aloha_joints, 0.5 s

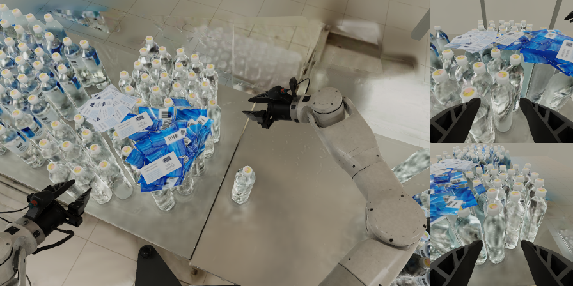R joints -156 45 148 -66 88 12 49, 602 -139 269, 39 77 -50, 89 -45 -1, 50. L joints 135 -39 -166 -132 -61 59 -37, 341 339 279, 78 -37 -50, -44 -90 -1, 50. Camera 70 -3 1061, 46 -3 -89, -2 -100 2
[2.355, -0.687, -2.892, -2.312, -1.062, 1.036, -0.646, 0.61, -2.727, 0.782, 2.583, -1.147, 1.533, 0.217, 0.851, 0.61]

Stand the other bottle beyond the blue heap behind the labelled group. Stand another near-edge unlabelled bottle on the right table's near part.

[2.407, -0.676, -2.898, -2.287, -1.237, 1.035, -0.337, 0.62, -2.852, 1.078, 2.620, -0.773, 1.549, 0.154, 1.069, 0.62]
